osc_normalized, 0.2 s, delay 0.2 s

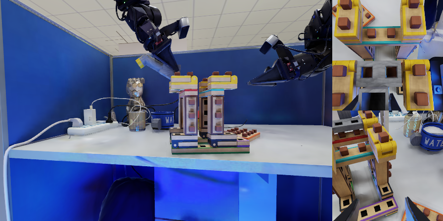R 395 -275 183, 29 89 -34, 95 -31 -2, 45. L 380 -46 224, 2 -62 -79, -100 -2 -1, 25. Camera -54 -23 124, 100 1 -4, 1 -100 -1

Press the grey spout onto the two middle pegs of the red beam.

[0.000, 0.000, 0.000, 0.002, 0.002, -0.008, -0.03, -0.001, 0.000, -0.004, 0.000, 0.000, 0.000, 0.74]
